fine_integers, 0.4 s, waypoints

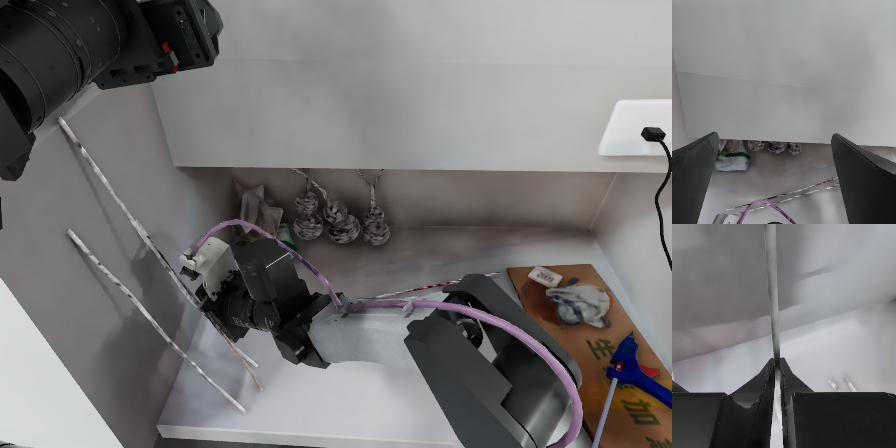R 278 185 156, 42 84 -34, 90 -41 11, 3. L 238 131 602, 99 -12 6, -13 -97 21, 87. Camera -163 -23 720, 76 1 -65, 1 -100 0
27839,18470,15572,-18096,-12672,-13613,349,23832,13128,60205,19987,861,20994,8700

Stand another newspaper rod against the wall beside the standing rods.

27929,18613,15977,-17987,-12639,-13708,0,23832,13127,60204,20022,844,20988,8700
